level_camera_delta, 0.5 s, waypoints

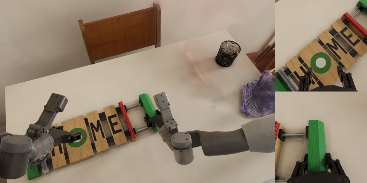R 60 785 378, -29 62 73, 93 1 36, 40. L -227 671 260, 16 82 55, 96 0 -28, 58. Camera 811, 0 85 53, 100 0 0

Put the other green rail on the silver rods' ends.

R500509501500500500460 L500500500500500500501
